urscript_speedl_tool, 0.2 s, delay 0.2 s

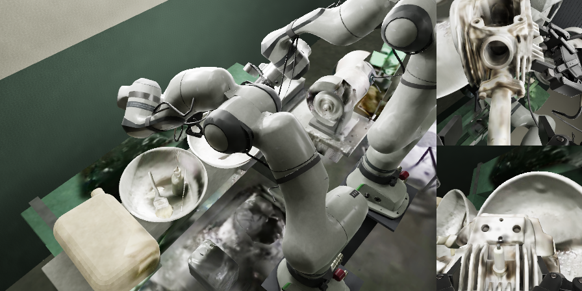R 76 896 950, -68 67 -29, 39 67 64, 75. L -4 844 847, 93 37 6, 25 -74 62, 85. Camera 1070, 0 76 65, 100 0 0

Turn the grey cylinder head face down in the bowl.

speedl(in_tool([-0.001, 0.002, 0.002, 0.00, 0.00, 0.00]), a=5) # right
rq_move(154) # right
speedl(in_tool([-0.001, -0.001, -0.002, 0.00, 0.00, 0.00]), a=5) # left
rq_move(7) # left
